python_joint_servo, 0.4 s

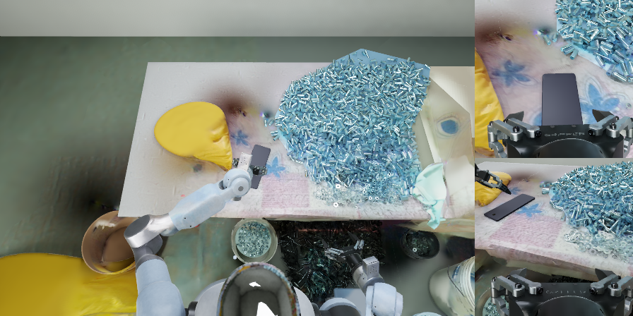R joints -113 77 71 136 19 -33 -37, 296 -318 108, 77 23 -59, 27 -96 -2, 103. L joints 10 -66 33 -93 -92 41 -57, 611 -15 74, 62 -21 -75, -32 -95 0, 103. Camera 32 25 1272, 45 2 -89, 2 -100 -1
right.servo_j([-1.973, 1.335, 1.232, 2.379, 0.339, -0.579, -0.652])
right.gripper.move(0.103)
left.servo_j([0.175, -1.157, 0.584, -1.629, -1.611, 0.717, -0.998])
left.gripper.move(0.103)

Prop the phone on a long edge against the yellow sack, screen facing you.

left.servo_j([0.102, -1.185, 0.716, -1.500, -1.616, 0.626, -0.911])
